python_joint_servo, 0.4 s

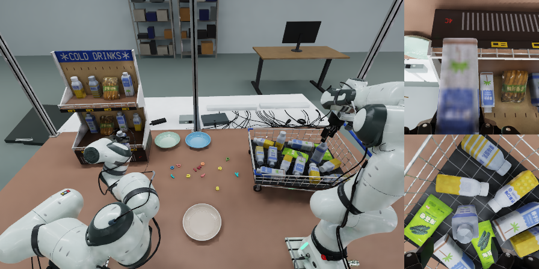R joints -17 -6 -7 -124 1 118 126, 476 -730 291, 0 1 -100, -50 87 1, 80. L joints 59 -78 -86 -154 -136 146 -116, 538 439 290, 88 3 -48, -3 100 0, 49. Camera -361 8 996, 79 -3 -61, -4 -100 0
right.servo_j([-0.293, -0.112, -0.121, -2.166, 0.012, 2.065, 2.201])
right.gripper.move(0.080)
left.servo_j([1.038, -1.359, -1.501, -2.681, -2.382, 2.547, -2.020])
left.gripper.move(0.049)

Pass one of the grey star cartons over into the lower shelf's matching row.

right.servo_j([-0.291, -0.104, -0.114, -2.214, 0.001, 2.132, 2.133])
left.servo_j([1.121, -1.365, -1.453, -2.739, -2.411, 2.411, -1.910])
left.gripper.move(0.010)
